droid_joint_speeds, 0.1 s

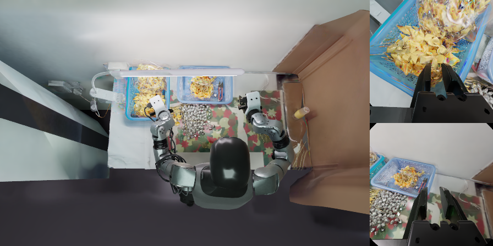R joints -49 -41 8 -25 91 64 -49, 353 -93 183, 82 26 -51, 30 -95 -1, 22. L joints -28 29 22 -13 -76 68 67, 311 288 70, 58 36 -73, 54 -84 1, 19. Camera 2 133 1129, 22 2 -98, 8 -100 0

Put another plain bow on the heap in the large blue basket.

[0.00, 0.00, 0.00, 0.00, 0.00, 0.00, 0.00, 0.74, -0.01, 0.01, 0.00, 0.01, -0.01, 0.01, -0.01, 0.85]
